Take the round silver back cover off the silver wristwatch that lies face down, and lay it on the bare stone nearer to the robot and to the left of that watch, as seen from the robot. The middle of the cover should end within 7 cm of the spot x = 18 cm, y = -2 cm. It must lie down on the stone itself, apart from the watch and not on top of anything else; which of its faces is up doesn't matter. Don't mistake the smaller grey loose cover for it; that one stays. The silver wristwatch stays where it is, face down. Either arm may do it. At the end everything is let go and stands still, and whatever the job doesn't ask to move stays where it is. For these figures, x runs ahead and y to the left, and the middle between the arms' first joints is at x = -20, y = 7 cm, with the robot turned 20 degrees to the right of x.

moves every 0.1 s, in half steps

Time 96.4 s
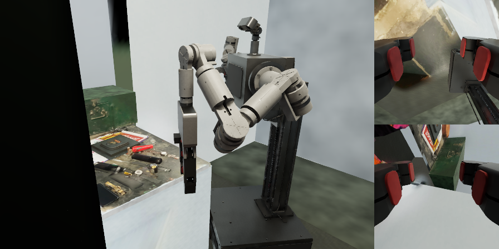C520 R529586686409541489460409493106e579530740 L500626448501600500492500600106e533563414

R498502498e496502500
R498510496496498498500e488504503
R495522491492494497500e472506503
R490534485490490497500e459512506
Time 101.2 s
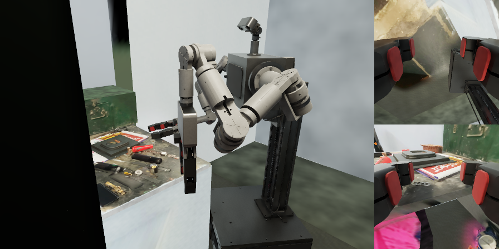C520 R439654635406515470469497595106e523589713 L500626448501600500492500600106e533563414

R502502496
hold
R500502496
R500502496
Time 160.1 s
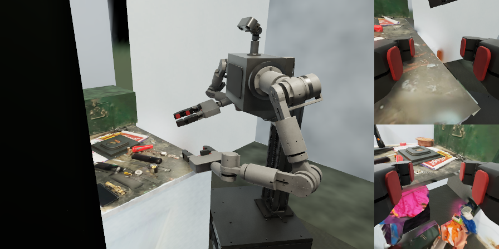C520 R482635644406531484482494598106e545603715 L511656567473521594596498528106e595615424

L500490502
L497496506
L497498506
L498498504
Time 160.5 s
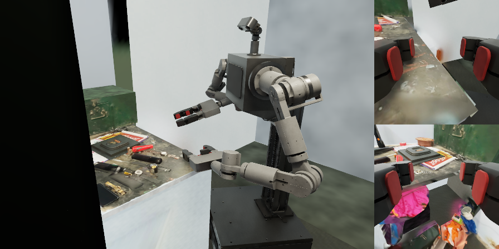C520 R482635644406531484482494598106e545603715 L511656568474522594596497528106e594615423

L498500504
L497500506
L497498506
L498498504e489496491
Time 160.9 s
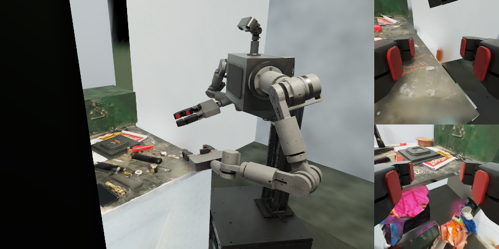C520 R482635644406531484482494598106e545603715 L511656569474522594596497528106e593615424

L498500504e487494491
L498500504
hold
L498498504
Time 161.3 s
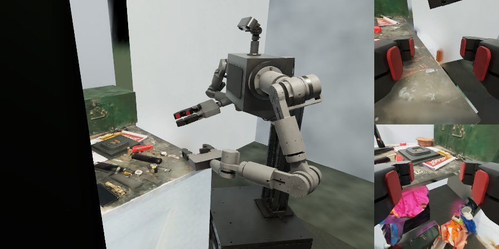C520 R482635644406531484482494598106e545603715 L510655570474521594596497528106e591615423

L498498504
L498500504
L498500504
hold
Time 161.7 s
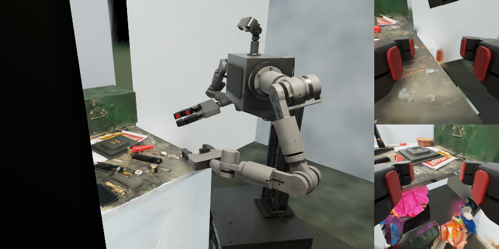C520 R482635644406531484482494598106e545603715 L510655570474522594596497528106e591615423

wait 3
L500500502
L498502504
L498502504
L500504502
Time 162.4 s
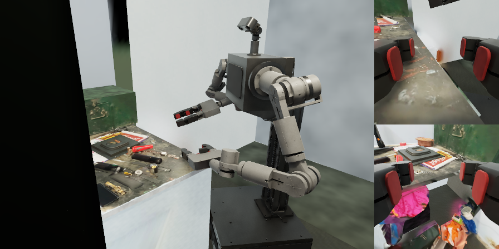C520 R482635644406531484482494598106e545603715 L510656571474522594596497528106e590615424

L500504500
L500504500
L500504500
L500504500
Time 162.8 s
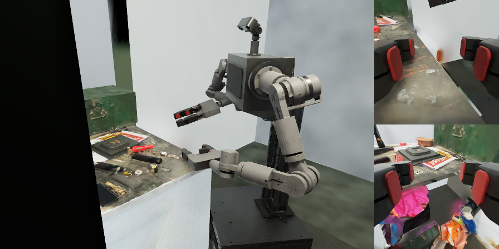C520 R482635644406531484482494598106e545603715 L510656571474522594596497528106e590615424

hold
L500504500e493496493
L502506500e493496493
L500500500
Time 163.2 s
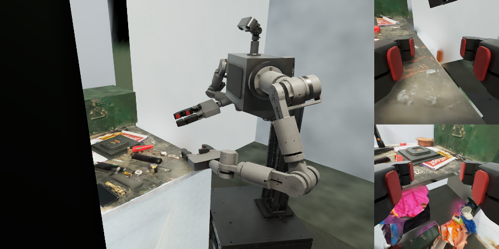C520 R482635644406531484482494598106e545603715 L509656571473521594596497528106e590615424

L500500500
hold
hold
L502504496
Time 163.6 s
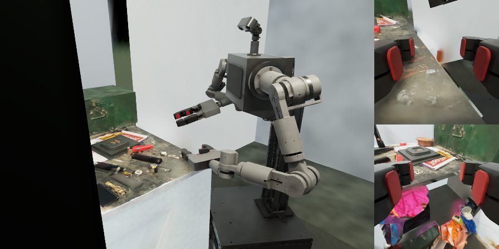C520 R482635644406531484482494598106e545603715 L510656571473521594596497528106e590615423

L503506494
L505506488
L506504483
L509504477
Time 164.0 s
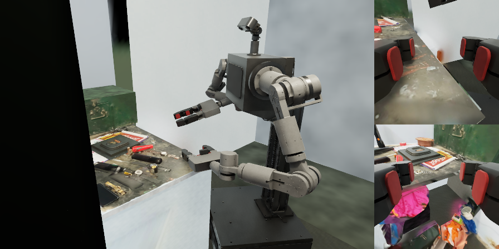C520 R482635644406531484482494598106e545603715 L510656569473521594596498527106e591615423

L509504475
L508504481
L506504479
L505502472
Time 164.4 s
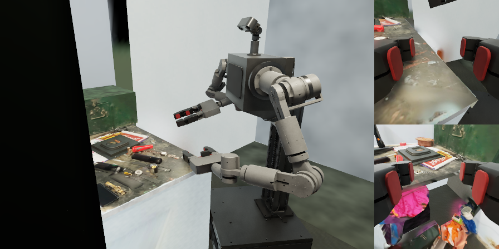C520 R482635644406531484482494598106e545603715 L512656564473521594596499527106e594613421

L504502478
L500504478
L501504474
L501504476e500488484
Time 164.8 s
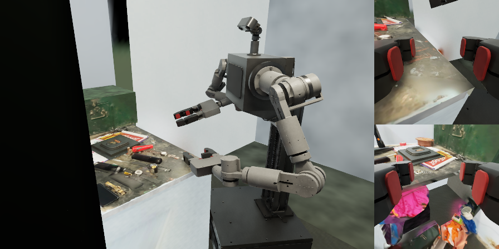C520 R482635644406531484482494598106e545603715 L512656560474520594596499527106e596612419

L500502480e498490486
L498502480
L498504482
L498504484
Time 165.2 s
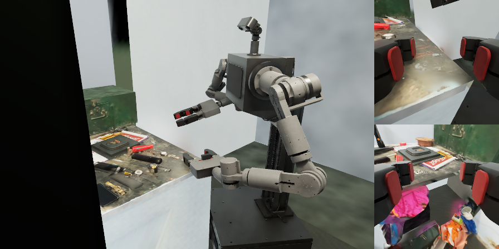C520 R482635644406531484482494598106e545603715 L512656556474520594596498527106e596610417

L498504484
L498502486
L499502486
L499504488
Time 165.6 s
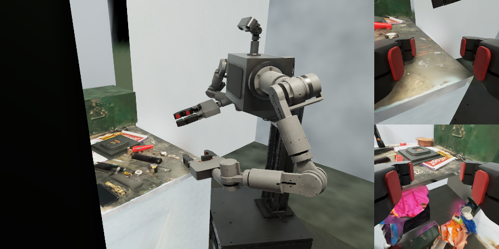C520 R482635644406531484482494598106e545603715 L512656553474520594596498527106e596610416

L499504490
L499502490
L499502492e495492489
L499504492e493492489
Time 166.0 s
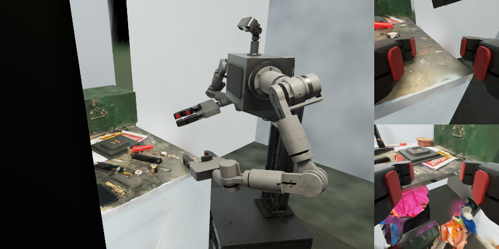C520 R482635644406531484482494598106e545603715 L511656552474520594596498527106e596609415

L499504492
L499504492
L499502492
L499502494
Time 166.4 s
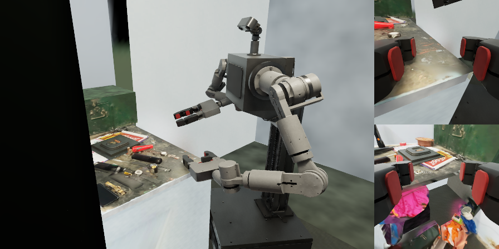C520 R482635644406531484482494598106e545603715 L511656550474520594596498527106e596608414

L499504494
L499504494
L499502494
L501502494
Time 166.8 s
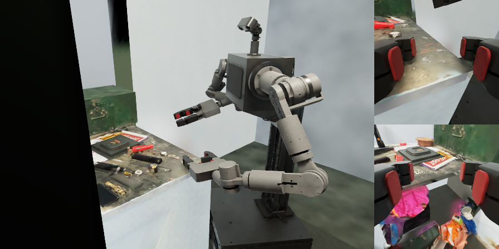C520 R482635644406531484482494598106e545603715 L511656549474520594596498527106e596608414

L499504494
L499504494
L499504494
L499502494
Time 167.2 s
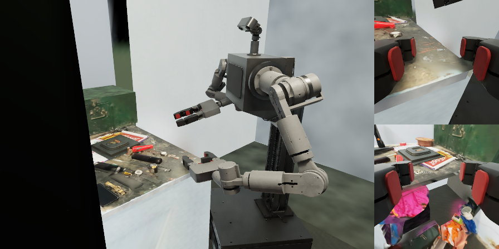C520 R482635644406531484482494598106e545603715 L511656549474520594596498527106e596608414

L499502494e495492491
L500504496e495494491
L498504498
L500502498
